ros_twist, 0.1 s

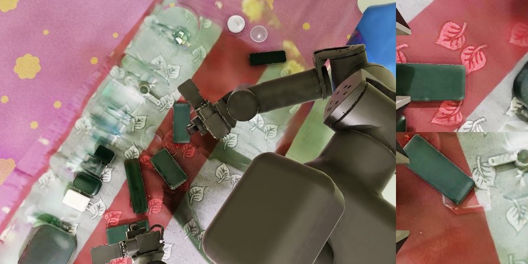R 298 -180 69, 25 -6 -97, -26 -97 0, 81. L 232 239 60, 16 20 -97, 77 -64 0, 75. Camera 155 28 1224, 11 -15 -98, -80 -60 0

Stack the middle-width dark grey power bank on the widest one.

right_twist: {linear: {x: 0.002, y: -0.006, z: -0.001}, angular: {x: 0.00, y: 0.00, z: 0.00}}
right_gripper: {position: 0.082}
left_twist: {linear: {x: 0.021, y: -0.004, z: 0.002}, angular: {x: 0.00, y: 0.00, z: 0.00}}
left_gripper: {position: 0.078}
